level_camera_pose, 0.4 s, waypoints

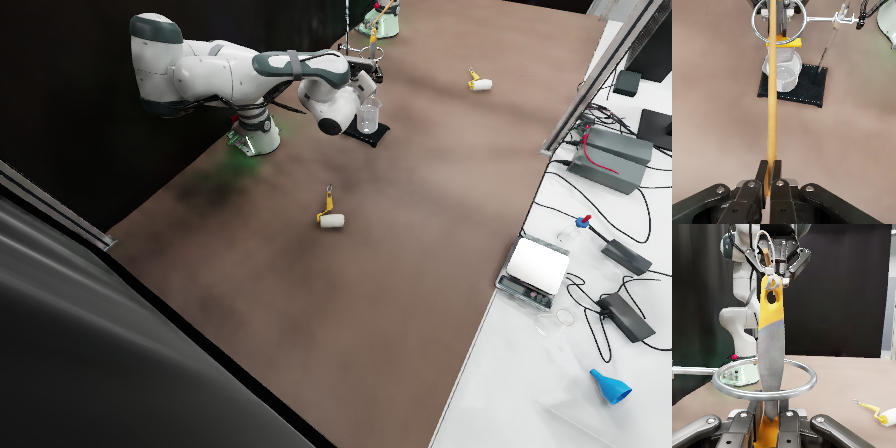R 89 574 1022, 40 0 92, 92 1 -40, 17. L 173 457 1218, -12 95 -28, -92 0 40, 6. Camera 868, -5 84 54, 100 6 0
R522643505540500592592501460017 L543614555488595472408500540006

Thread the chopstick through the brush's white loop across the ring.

R522644506540500591591501460000 L537613541488595472408500540000
